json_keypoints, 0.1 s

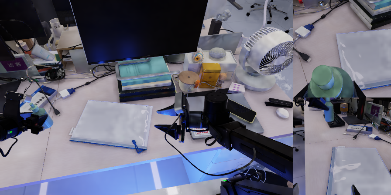R 249 -109 194, 29 94 -15, 95 -30 -2, 57. L 322 291 201, 75 -39 -54, -43 -90 6, 43. Camera -112 -8 714, 66 -11 -74, -16 -99 0
{"right": {"points": [213.7, -222.2, 211.6, 212.4, -97.4, 194.2, 285.5, -120.4, 192.9]}, "left": {"points": [232.4, 338.2, 265.4, 308.4, 262.7, 202.8, 335.5, 319.4, 199.0]}}

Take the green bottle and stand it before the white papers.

{"right": {"points": [214.2, -222.2, 211.6, 212.1, -97.3, 194.1, 286.4, -120.5, 192.5]}, "left": {"points": [232.7, 375.3, 255.9, 326.2, 341.0, 188.2, 330.7, 360.5, 187.5]}}
